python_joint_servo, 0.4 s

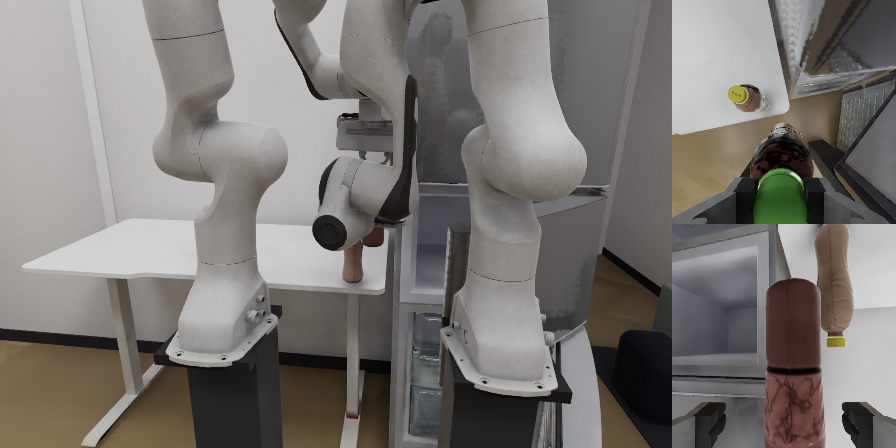R joints 104 11 -30 -160 -92 101 35, 283 -5 681, 97 -21 -9, 21 98 1, 78. L joints -13 -16 -23 -145 -8 130 26, 348 -9 781, 0 1 -100, -21 -98 -1, 29. Camera -703 -60 937, 95 14 -28, 14 -99 0
right.servo_j([1.809, 0.195, -0.523, -2.792, -1.600, 1.765, 0.612])
right.gripper.move(0.078)
left.servo_j([-0.229, -0.276, -0.408, -2.529, -0.137, 2.267, 0.462])
left.gripper.move(0.029)

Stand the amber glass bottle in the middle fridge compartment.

right.servo_j([1.839, 0.236, -0.554, -2.764, -1.603, 1.757, 0.615])
left.gripper.move(0.000)
